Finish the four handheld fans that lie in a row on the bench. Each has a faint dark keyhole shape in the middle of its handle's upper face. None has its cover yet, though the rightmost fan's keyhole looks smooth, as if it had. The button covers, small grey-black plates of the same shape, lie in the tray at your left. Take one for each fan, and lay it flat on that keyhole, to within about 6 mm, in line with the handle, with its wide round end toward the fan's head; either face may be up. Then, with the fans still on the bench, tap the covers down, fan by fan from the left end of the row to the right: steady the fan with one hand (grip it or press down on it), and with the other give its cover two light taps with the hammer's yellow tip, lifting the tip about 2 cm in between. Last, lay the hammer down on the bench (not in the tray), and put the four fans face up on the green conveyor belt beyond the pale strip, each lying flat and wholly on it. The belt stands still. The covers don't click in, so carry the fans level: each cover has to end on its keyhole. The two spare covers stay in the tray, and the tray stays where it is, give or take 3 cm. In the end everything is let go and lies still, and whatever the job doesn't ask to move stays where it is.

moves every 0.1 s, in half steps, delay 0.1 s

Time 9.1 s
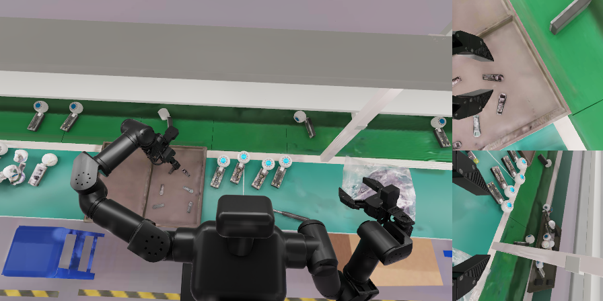C568 R618757321469560574593502537108e599769224 L429809357500600500584500446056e386714303

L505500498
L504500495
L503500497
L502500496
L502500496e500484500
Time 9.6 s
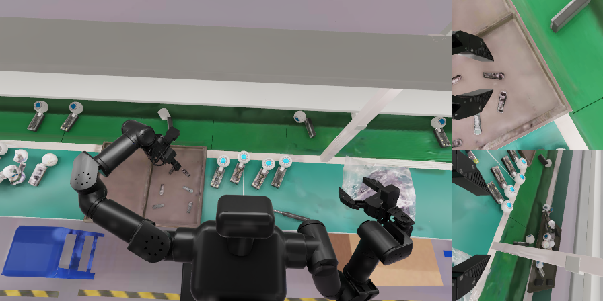C568 R618757321469560574593502537108e599769224 L431809356500600500584500446056e386714303

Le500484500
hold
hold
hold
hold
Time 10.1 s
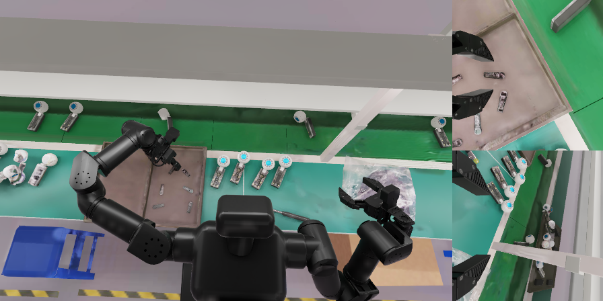C568 R618757321469560574593502537108e599769224 L430809355500600500584500446056e386712303

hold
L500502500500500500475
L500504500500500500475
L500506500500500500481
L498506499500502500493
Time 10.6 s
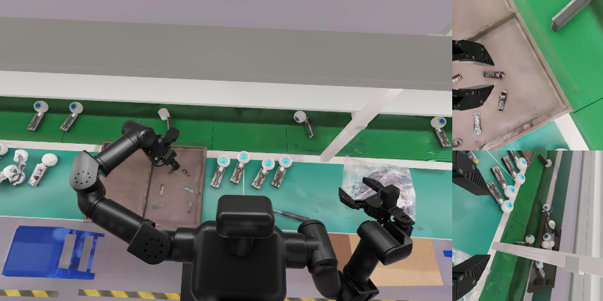C568 R618757321469560574593502537108e599769224 L431809355500600500584500446036e386712303

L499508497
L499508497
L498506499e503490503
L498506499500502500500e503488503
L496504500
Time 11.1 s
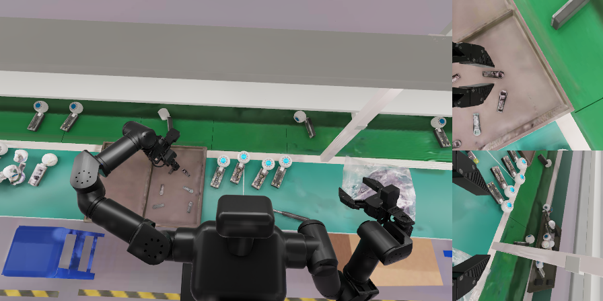C568 R618757321469560574593502537108e599769224 L430811355501600500583500445032e386712303

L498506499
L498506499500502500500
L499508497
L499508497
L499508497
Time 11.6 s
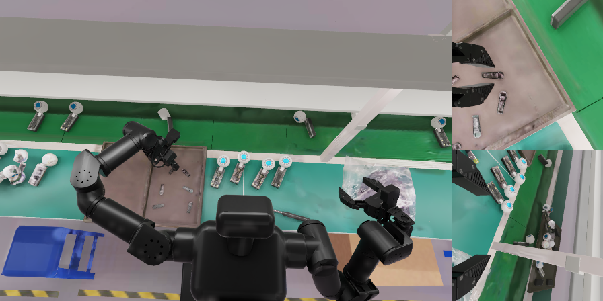C568 R618757321469560574593502537108e599769224 L430812355501600500583500444032e386711303

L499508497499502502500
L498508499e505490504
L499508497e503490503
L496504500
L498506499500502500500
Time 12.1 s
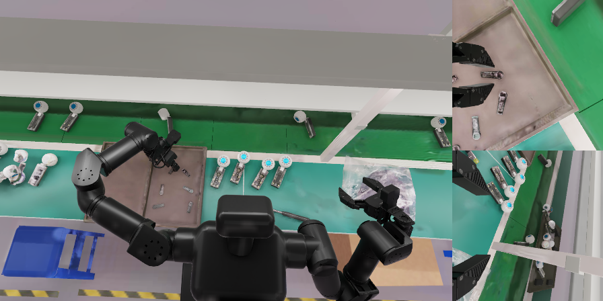C568 R618757321469560574593502537108e599769224 L430814355500600500582500443032e386710304

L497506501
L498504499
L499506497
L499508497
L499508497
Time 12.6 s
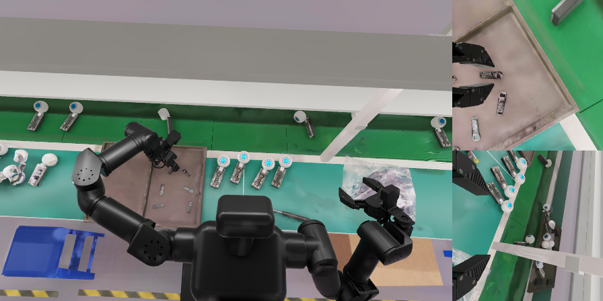C568 R618757321469560574593502537108e599769224 L430815355500600500582500442032e386711304

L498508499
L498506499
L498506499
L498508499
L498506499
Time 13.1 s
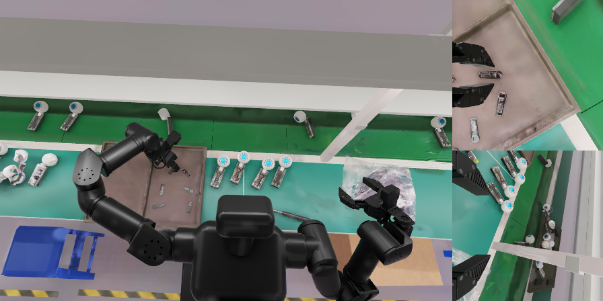C568 R618757321469560574593502537108e599769224 L430816355500600500582500442032e387711304

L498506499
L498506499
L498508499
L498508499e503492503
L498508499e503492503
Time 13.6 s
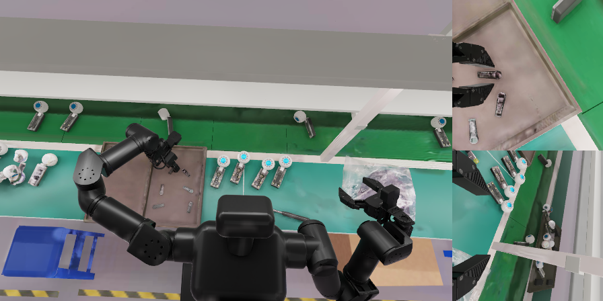C568 R618757321469560574593502537108e599769224 L430818355500600500582500442032e387711304

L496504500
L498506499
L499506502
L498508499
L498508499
